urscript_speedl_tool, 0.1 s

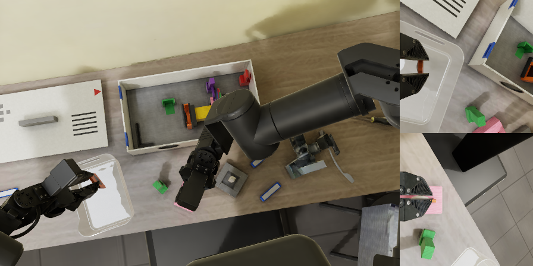R -30 910 -8, -21 86 -46, -92 0 40, 6. L -276 886 25, 33 90 27, 63 0 -78, 22. Camera 990, 0 99 17, 100 0 0

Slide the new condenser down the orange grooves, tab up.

speedl(in_tool([0.016, 0.001, -0.021, 0.00, 0.00, 0.00]), a=5) # right
rq_move(255) # right
speedl(in_tool([0.000, 0.000, 0.000, 0.00, 0.00, 0.00]), a=5) # left
rq_move(255) # left
